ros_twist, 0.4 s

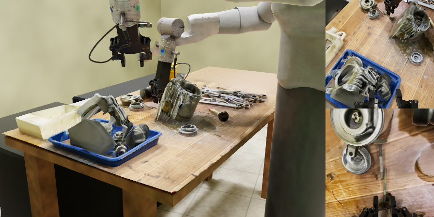R 489 -86 41, 9 19 -98, -39 -90 -21, 19. L 360 272 242, 31 -59 -74, -88 -47 1, 36. Camera -85 950 373, 45 -84 -30, -88 -47 0

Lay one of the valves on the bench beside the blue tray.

right_twist: {linear: {x: 0.001, y: 0.011, z: -0.050}, angular: {x: 0.00, y: -0.01, z: 0.02}}
right_gripper: {position: 0.018}
left_twist: {linear: {x: 0.000, y: 0.000, z: 0.000}, angular: {x: 0.00, y: 0.00, z: 0.00}}
left_gripper: {position: 0.036}
